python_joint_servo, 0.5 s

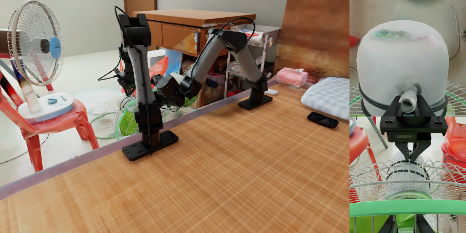R joints 80 131 75 21 65 30, 240 164 69, 95 18 -24, 19 -98 3, 17. L joints -18 120 84 -41 -8 -28, 430 186 24, 27 5 -96, 19 -98 0, 13. Camera -543 587 472, 71 -51 -50, -58 -81 0
right.servo_j([1.389, 2.279, 1.309, 0.369, 1.132, 0.526])
right.gripper.move(0.017)
left.servo_j([-0.310, 2.086, 1.473, -0.708, -0.136, -0.488])
left.gripper.move(0.013)

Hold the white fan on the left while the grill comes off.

right.servo_j([1.371, 2.278, 1.304, 0.418, 1.157, 0.512])
right.gripper.move(0.000)
left.servo_j([-0.311, 2.097, 1.489, -0.768, -0.116, -0.486])
left.gripper.move(0.000)
